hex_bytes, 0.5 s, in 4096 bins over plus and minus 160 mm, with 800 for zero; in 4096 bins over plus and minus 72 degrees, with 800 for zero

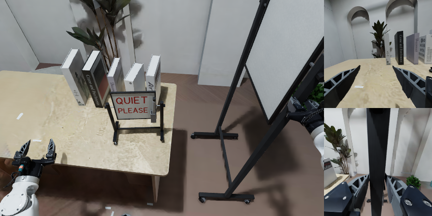R 474 500 470, 5 17 98, 100 0 -5, 30. L -514 727 429, -10 -3 99, 99 11 10, 78. Camera 852, 0 76 65, 100 0 0

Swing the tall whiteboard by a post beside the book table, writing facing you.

7FD7D57E07DA7FF807FFF800800800800800800000
